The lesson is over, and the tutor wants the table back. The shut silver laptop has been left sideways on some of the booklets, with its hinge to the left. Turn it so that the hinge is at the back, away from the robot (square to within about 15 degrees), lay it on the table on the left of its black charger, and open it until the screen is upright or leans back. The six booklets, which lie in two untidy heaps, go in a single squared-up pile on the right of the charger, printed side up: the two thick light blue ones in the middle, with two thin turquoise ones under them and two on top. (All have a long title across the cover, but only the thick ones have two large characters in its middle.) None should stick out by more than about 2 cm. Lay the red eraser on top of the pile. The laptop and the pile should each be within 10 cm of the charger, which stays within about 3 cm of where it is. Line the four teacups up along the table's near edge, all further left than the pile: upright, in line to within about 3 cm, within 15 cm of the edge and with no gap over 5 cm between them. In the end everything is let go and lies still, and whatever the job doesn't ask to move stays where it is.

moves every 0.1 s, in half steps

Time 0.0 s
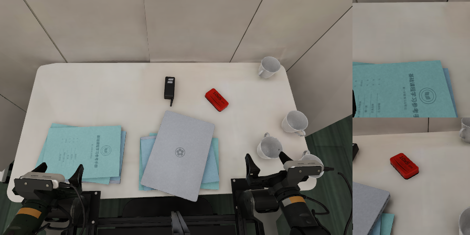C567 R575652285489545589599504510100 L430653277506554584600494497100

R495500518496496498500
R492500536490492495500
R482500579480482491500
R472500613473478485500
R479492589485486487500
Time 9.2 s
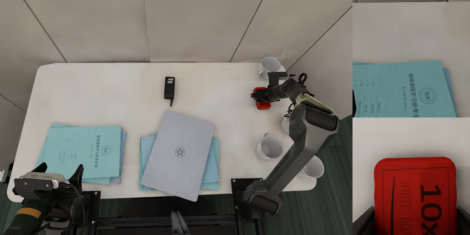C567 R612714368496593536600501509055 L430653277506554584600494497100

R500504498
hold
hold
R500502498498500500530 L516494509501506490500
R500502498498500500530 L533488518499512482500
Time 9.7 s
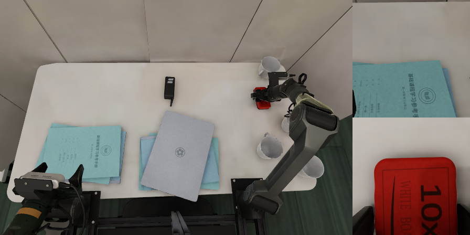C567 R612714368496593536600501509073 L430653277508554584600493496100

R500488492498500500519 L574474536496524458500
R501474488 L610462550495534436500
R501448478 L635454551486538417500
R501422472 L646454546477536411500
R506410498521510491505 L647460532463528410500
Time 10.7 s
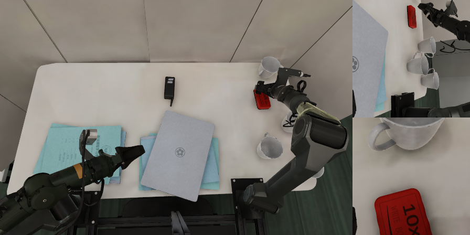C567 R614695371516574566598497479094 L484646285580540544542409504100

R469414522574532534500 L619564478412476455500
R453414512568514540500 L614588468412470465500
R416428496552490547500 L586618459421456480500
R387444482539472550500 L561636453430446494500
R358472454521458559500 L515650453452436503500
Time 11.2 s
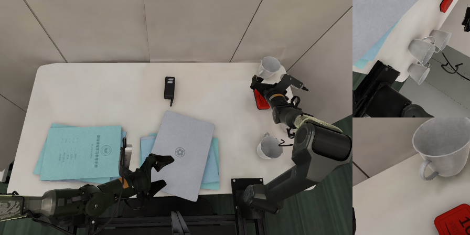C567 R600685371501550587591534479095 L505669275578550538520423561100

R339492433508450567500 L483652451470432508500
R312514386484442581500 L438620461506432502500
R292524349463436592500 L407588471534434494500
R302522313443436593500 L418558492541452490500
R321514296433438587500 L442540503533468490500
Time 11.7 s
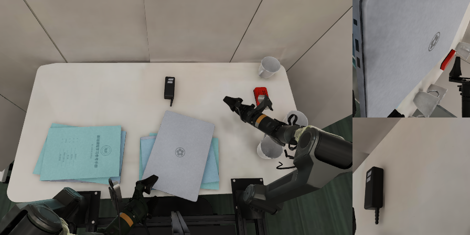C567 R565689346446548570564577497095 L495691266557548567497420560100

R380506343447456559500 L470528506518484493500
R427502396464470536500 L484522503508492496500
R467518450483486517500 L494510504504496498500
R485536475491492510500 L496502504
R494538494500496502500 L498498504
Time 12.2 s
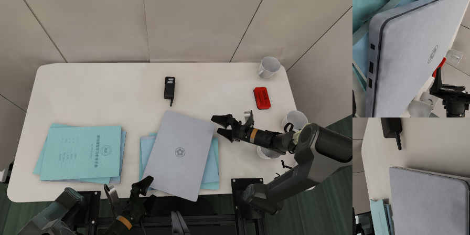C567 R549692324421544544541590485095 L492696266553543573492417555100

R502532506506500498500 L498498504
R502516508506502498500 L498498504
R500506504 L498498504
L498498502
hold
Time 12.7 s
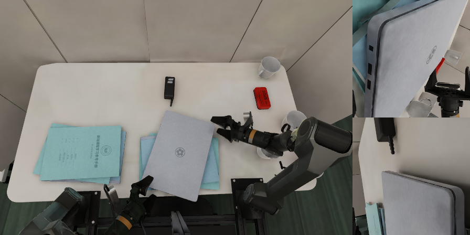C567 R550696325422544545542590486095 L491696267553542574492416554100

hold
hold
hold
R498504500
R498510500
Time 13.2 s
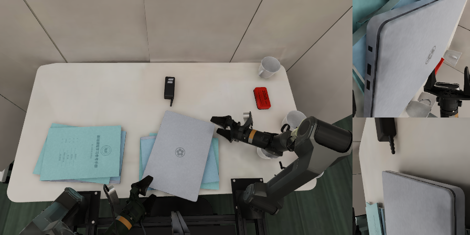C567 R549697325422543545542590487095 L491695267553541574491416553100

R496518502
R494524502
R490520505
R483514509
R477506513
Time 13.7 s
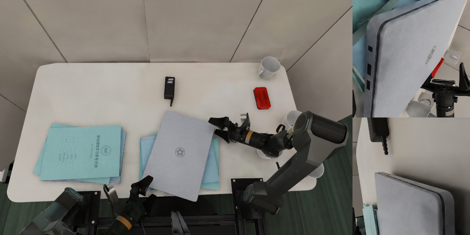C567 R548701325422543545542590486095 L491695267553541574491416553100

R473502517
R473500519
R473500519
R477500521
R481500521
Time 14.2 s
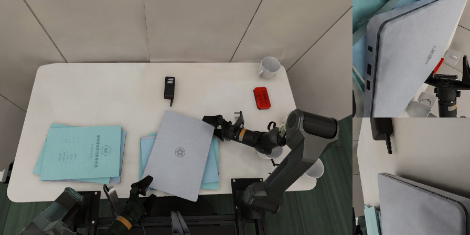C567 R542701327422543545541590486095 L491695267553541574491416553100

R487502517
R491502516
R495502514
R495504512
R500504508
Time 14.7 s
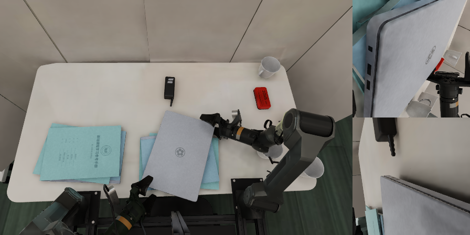C567 R540701329422542545541590487095 L491695267553541574491416553100

R504504506
R506500506498500496494
R506498506498500496494
R506496506498500496484
R506492506500498494487
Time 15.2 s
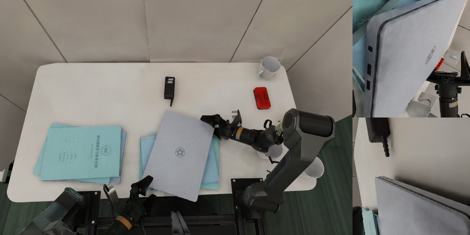C567 R540702329423546544543589484080 L491695267553541574491416553100

R506490506502498496484
R504484506504498498484
R506482508506498500484
R506478508508498500484
R506478508508498502484
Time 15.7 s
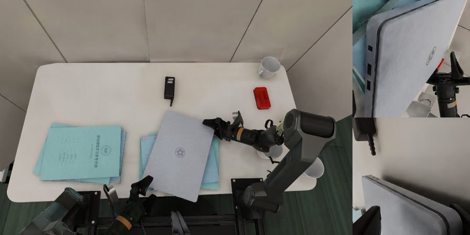C567 R542705327425550542547586482051 L491695267553541574491416553100

R506476508508498502484
R501466512508498500484
R497456514506498500484
R493448516506498500484
R491446516506500498484
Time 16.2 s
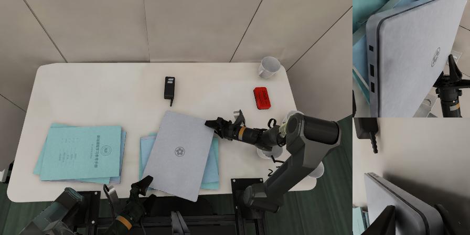C567 R543702327425552542550585484029 L491695267553541574491416553100

R491450516504500498484
R491456516500502496484
R491460514500502498492
R491464514500502498492
R493470514500502500492
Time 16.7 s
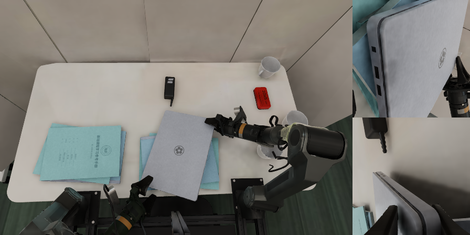C567 R542697327427555541553583484027 L491695267553541574491416553100

R493472514
R495474514
R495476514
R495478514
R495478514
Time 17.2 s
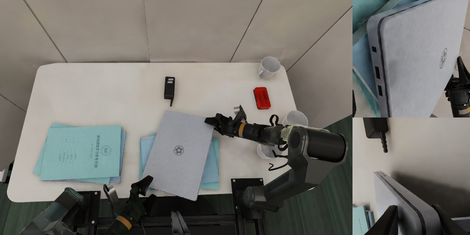C567 R542696328427556541554583483026 L491695267553541574491416553100

R495478514
R495478514
R497482512
R497486510
R499488510
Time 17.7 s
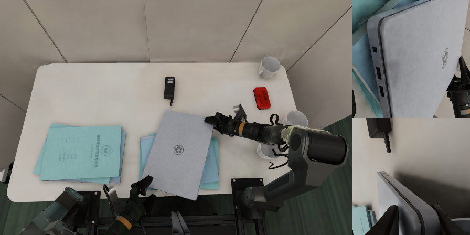C567 R542695328427555541554583484025 L491695267553541574491416553100

R500490508
R500492508
R502494506
R502496506
R502498504500502500490
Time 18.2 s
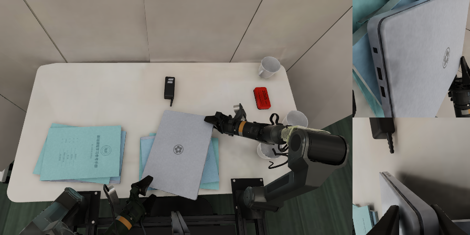C567 R541694328427555541553583484024 L491695267553541574491416553100

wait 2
R502502502
R502504502
R504504502
R504504502
R504504500
R504504500
R504504500
R502504500 L504500506
R502504500 L507500510
R502504500 L515498519
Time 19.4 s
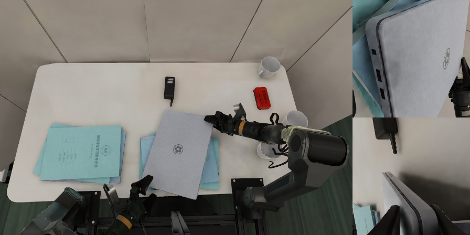C567 R541693329426554541553584485023 L491695267553541574491416553100

R502504500 L521498527
R502504500 L526500529
R502504500 L526502529
R504502500 L527502527
R502502500 L527504523
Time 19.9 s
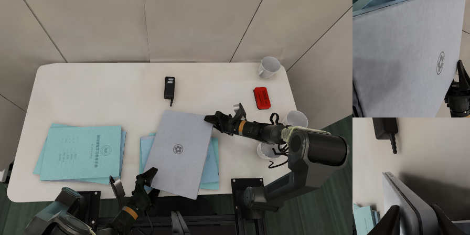C567 R541693329427554541553584485023 L495695274552540575490415553100

R502502500 L521506517
L517506511
L514504507
L512502507
R502504500 L508500504
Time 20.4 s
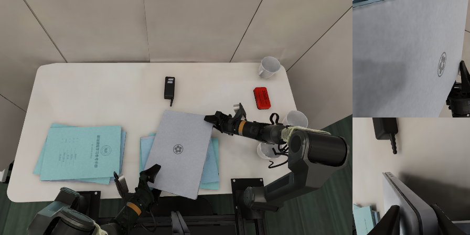C567 R541693329427554541553583485023 L497696277553541574491416553100

R502504500 L506498502
R502506502498502502490 L506486504
R502510504496504504490 L508474508
R504514506494506506490 L507468510496502500500
R504516508492506508490 L507466510
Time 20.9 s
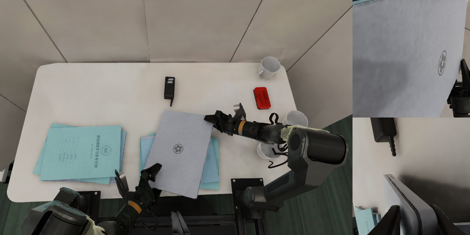C567 R541694329427554542552584482023 L498694277553544573493417555100

R504516506492506508490 L507466510498500498500
R506516506491506510490 L507464510498498498500
R504516504491506510490 L507464512
R504516506491506510490 L507464512498498498500
R504514506494506508490 L507466512
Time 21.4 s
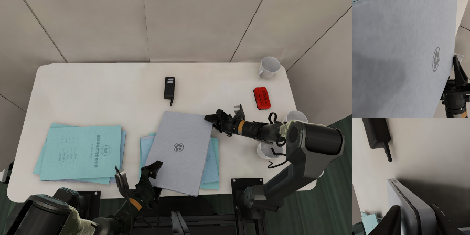C567 R541696331426553542546585474022 L498690278552546572494418557100

R504512504494504508490 L507468512498498498500
R502510502496502506490 L505474510
R502506502 L505478510
R502504500 L506480508
R502504500 L506480508
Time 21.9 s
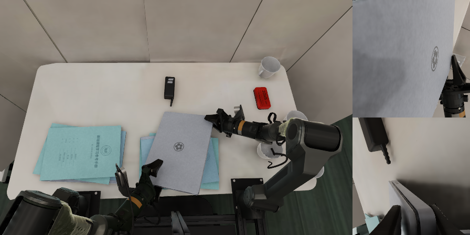C567 R542697331426552542543585471021 L499688279551548571495419559100

R502504500 L506480508502498494500
R502504500 L506478508502498494500
L506480506502498494500
L506484506
L504486504
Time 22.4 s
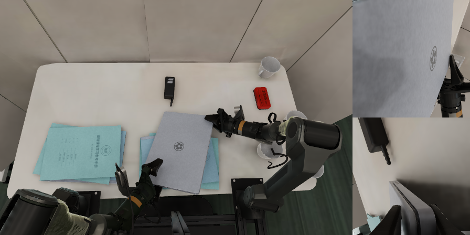C567 R542698332425551542542586470021 L499687279551549571495420559100

L504488504
L504490504
L504492502
L504492502
L502492502
L502494502
L502494502
L502494502
R498502496 L502496502
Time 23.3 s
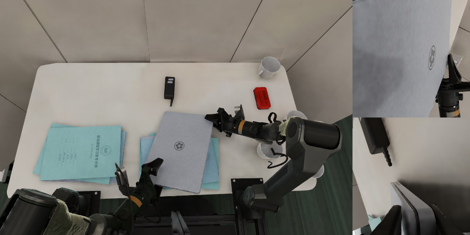C567 R542698332425551542541586470021 L499687279551548571494419559100

R498502496
R498502496
R496502496 L498498502
R496502498 L496498502
R486502501 L486498505502498500500
R474500503 L476500509
R457500510500500500490 L455504518504494504500
R441500515 L437510523501492510500
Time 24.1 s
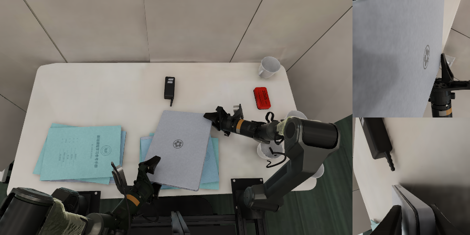C567 R540697334426551545540586468021 L497684281551544573489418557101

R500500500500500500490 L500500500500500500500
R500500500500500500490 L500500500500500500500
R504502494 L504502496
R498502494 L500508496
R498504492 L500508496
R496504494 L496508496
R492504494498496496490 L494508498
R488504495498494496490 L490510499498500504500
R484504497498494496490 L486510499
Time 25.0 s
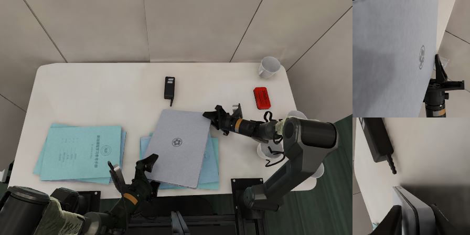C567 R540697335427551546539586467020 L496683283550543575488418556101

R480504499500494496490 L480512501500500506500
R474504499500494496490 L476514505500498508500
R468504500500494496490 L468518506499498510500
R464504500500492496490 L464522506497498512500
R456506502500490496490 L457526510497496514500
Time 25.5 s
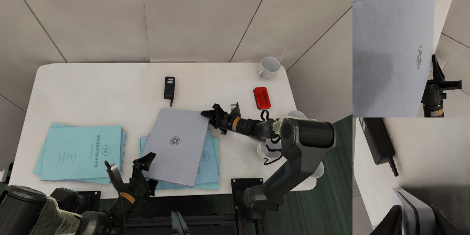C567 R537697336428552546539585466021 L493682284549542576487417554101

R450506503500490496490 L451528513497496516500
R440506507502488496490 L439532517497494518500
R500500500500500500490 L500500500500500500500
R500500500 L500500500
R504502494 L502502496
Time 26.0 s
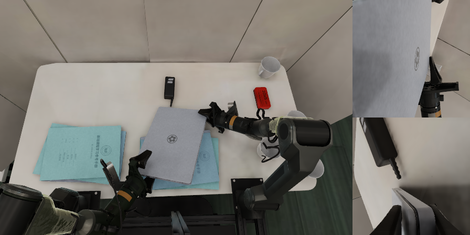C567 R535697338428552547539585465021 L490681286548541578486416553101

R500504494 L500508496
R500504492 L498508496
R496504494 L496510498498502504500
R492504494 L492510498
R486506495500496498490 L486514501498500508500
R482508497500494498490 L480516503500500508500
R476508499500494498490 L472520506499498512500
R468508500502494498490 L463524510499498514500
R464510500502492498490 L459528512499498516500
